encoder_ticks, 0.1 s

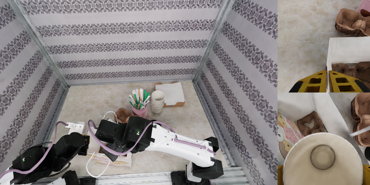R joints 76 101 118 -85 11 22, 126 47 294, 29 31 -91, 77 -64 2, 87. L joints -58 45 62 -73 -30 -37, 164 206 261, 69 -13 -71, -18 -98 0, 2. Camera -65 -38 849, 63 -2 -77, -5 -100 -2
2911,3192,3388,1080,2176,2302,87,1391,2558,2757,1218,1703,1627,2

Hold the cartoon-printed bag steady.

2907,3186,3391,1100,2181,2303,85,1391,2558,2757,1218,1703,1627,0
